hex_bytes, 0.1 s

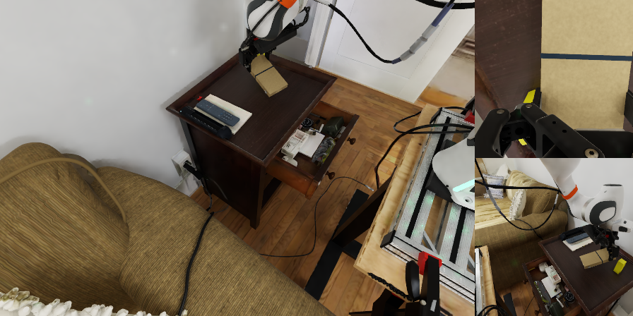R 58 512 782, 4 99 16, -84 12 -52, 80. Camera 587, -3 82 57, 100 4 0

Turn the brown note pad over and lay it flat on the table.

7F67D27A285674286F8C6
